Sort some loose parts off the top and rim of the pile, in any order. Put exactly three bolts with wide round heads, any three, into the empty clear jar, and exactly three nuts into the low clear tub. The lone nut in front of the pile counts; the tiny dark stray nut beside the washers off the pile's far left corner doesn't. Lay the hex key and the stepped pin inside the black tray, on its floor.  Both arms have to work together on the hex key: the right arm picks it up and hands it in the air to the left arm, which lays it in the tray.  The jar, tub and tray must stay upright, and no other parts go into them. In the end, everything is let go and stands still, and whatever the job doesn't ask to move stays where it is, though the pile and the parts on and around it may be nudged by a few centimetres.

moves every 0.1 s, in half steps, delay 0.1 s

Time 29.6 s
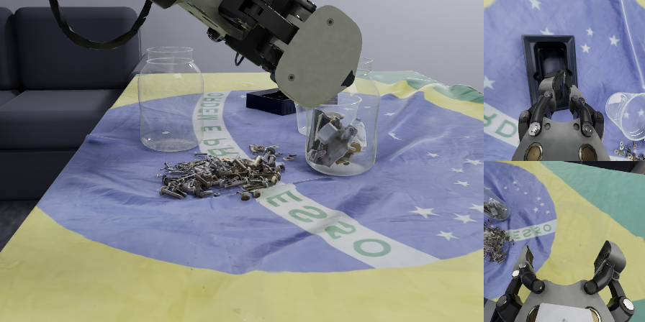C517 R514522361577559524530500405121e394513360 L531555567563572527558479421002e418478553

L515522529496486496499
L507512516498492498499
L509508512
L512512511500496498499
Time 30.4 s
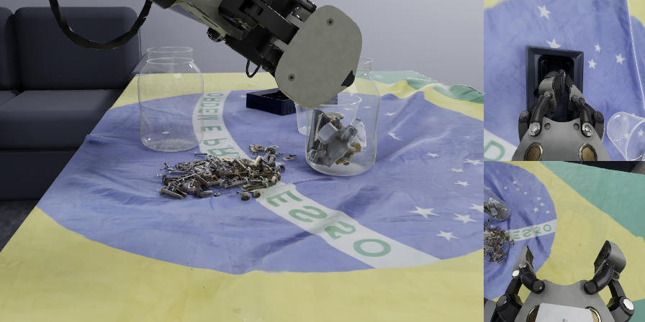C517 R514522361577559524530500405121e394513360 L536560574564570532564475427002e425482545

L506510504500498500499
L506508506
L504506502500500500514
L500502502500500500510
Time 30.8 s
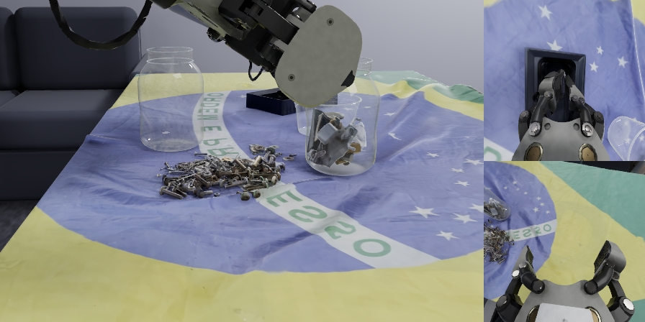C517 R514522361577559524530500405121e394513360 L538562575563570532565474428002e427483542

L498502500500500500506
hold
hold
hold
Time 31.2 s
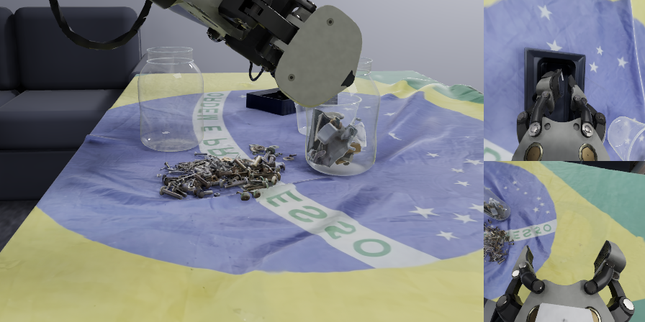C517 R514522361577559524530500405121e394513360 L538562575563570532565474429012e427483542

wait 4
R497506518498498500460 L488484493498502498500
R494510536498494500460 L479468483
R494514548494482504460 L471456477488506491500
R494514546488474503460 L472448463479512485500
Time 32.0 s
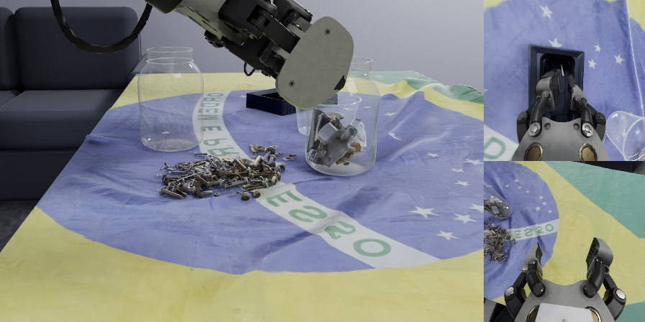C517 R513523365576560526534498406084e393513361 L535558572565570530564471428012e421482547

R497510530490480502460 L475462481486510489500
R495512530490480504460 L477460477486510489500
R494514536488474505465 L476450465479512485500
R497510528490478504479 L479460479484508489500
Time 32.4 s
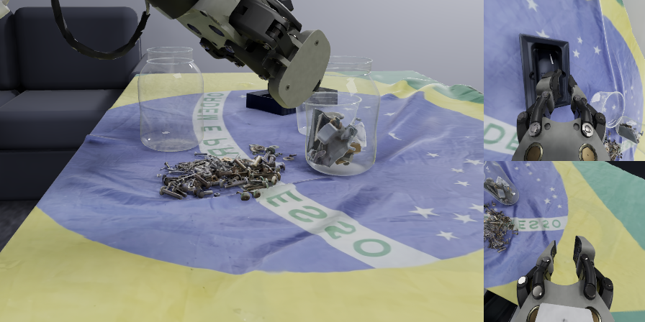C517 R512526373569564534549492413027e395512357 L530549566573566515554456429012e409480556

R499512526490480502492 L477462479486508489500
R496516536488474503500 L476450465481512485500
R497512530490480504500e516486465 L481462479486508489500
R497512528490480504500e518482461 L481462477486508491500e465492510
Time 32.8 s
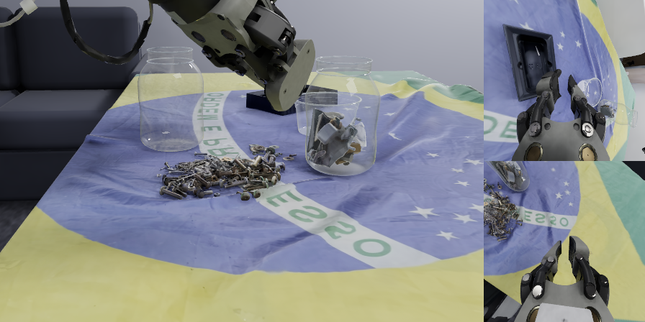C517 R511528380562568540563487423013e398511353 L525539560580560502545443431012e400476561

R494518532486472503500 L480450463479512487500e459490512
R497514526488478503500 L483458477484508489500
R497512526490480504500 L481462479486508489500
R494516536488474503500e532476461 L480450465481512485500
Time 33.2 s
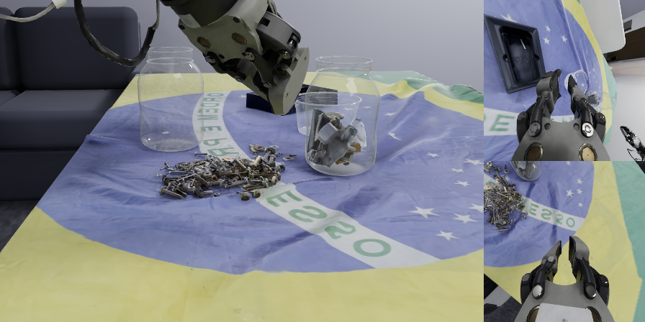C517 R510531386553573543575483436013e403508348 L522531554584553489535431436012e393473563

R497514526490480504500e526472455 L483462477486508489500
R497516522486478503500 L485470479492504496500
R496520534484470503500 L485462473494502496500
R494522546484466503500e551472476 L491472484
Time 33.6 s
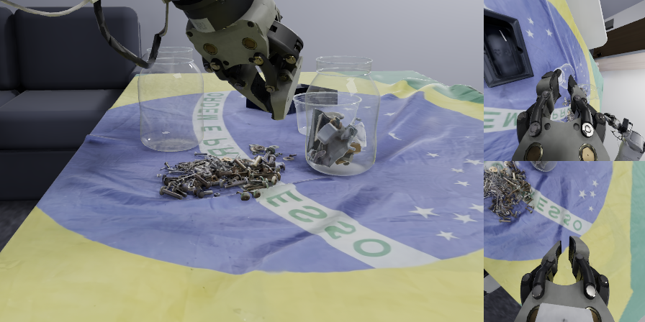C517 R509535393543578545585480452013e409504342 L518522548587546480527423442012e389469566

R496522544484466505500e555466475 L496492496
R496524536482466505500
R498524538484468503500
R496524544486468503500e556476503
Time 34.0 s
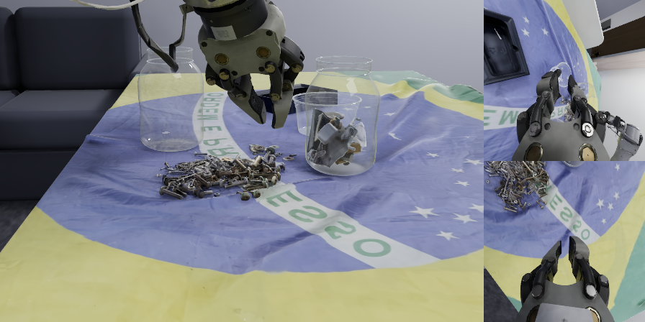C517 R507540402529584545595479477013e420499340 L517520547587545479526423442012e387467566

R496524544484466505500e562470501
R498524536482466503500
R500524538484468503500
R496526544484466505500e572452507
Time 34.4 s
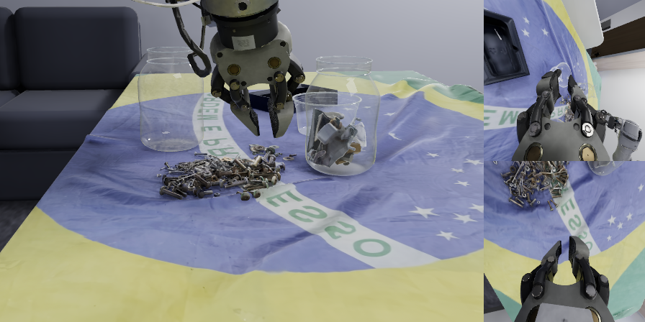C517 R506546410516590540598481504013e431495342 L517520547587545479526423442012e387467566

R498526542484466503500e584428500
R503526530482468501500
R503528526480468503500
R500528532480466503500e588410542
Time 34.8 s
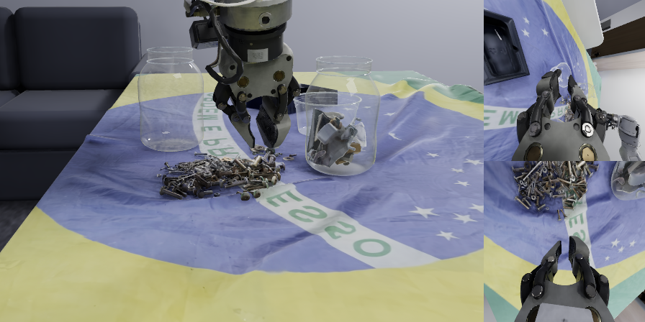C517 R504551418505594534596486526013e444485344 L517520547587545479526423442012e387467566

R502528532480464501500
R507526524482468501500
R505524522486474501500e553432571
R507520514486478499500
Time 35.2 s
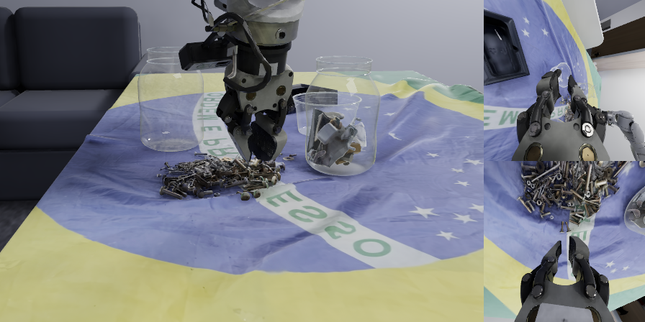C517 R502558427493597523586494551013e460468356 L517520547587545479526423442012e387467566

R508508504490486498500
R504508506496494500500
R502514506498496500500e513478527
R502514506e513476529
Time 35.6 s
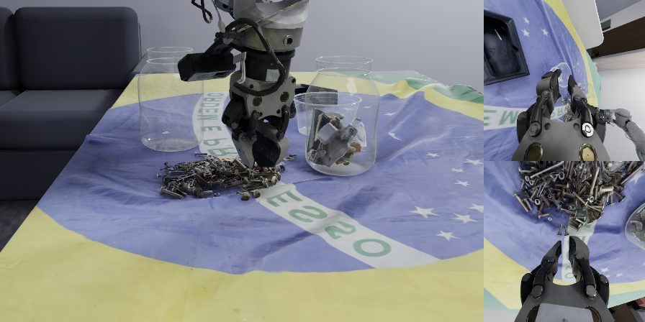C517 R503561429491598517581497558013e464463364 L517520547587545479526423442012e387467566

R504510502496496498500
R504510504
R500512506498496500500
R498514506e509484530
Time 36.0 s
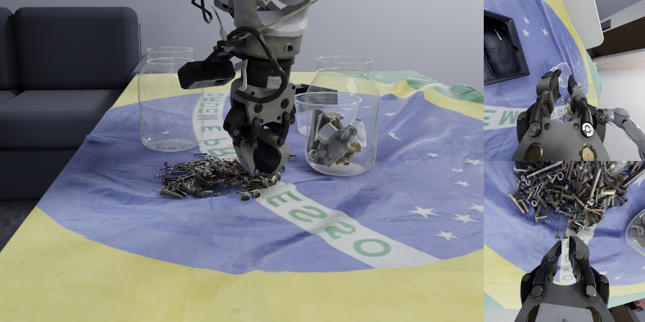C517 R504563430492598516580497560013e466460368 L517520547587545479526423442012e387467566

R498510504e511474529
R506500496
R506498498
hold
